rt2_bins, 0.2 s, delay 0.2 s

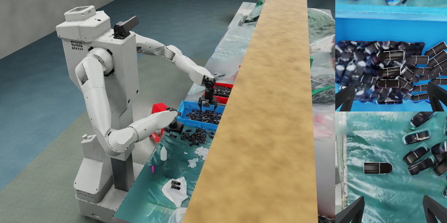R 405 30 77, 2 39 -92, 100 -1 1, 72. L 554 301 116, 0 -4 -100, -100 -7 0, 89. Camera 884 -1455 1307, -28 78 -56, 94 34 0

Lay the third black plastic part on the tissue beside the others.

0 122 134 124 128 125 127 49 128 128 128 128 128 128 0
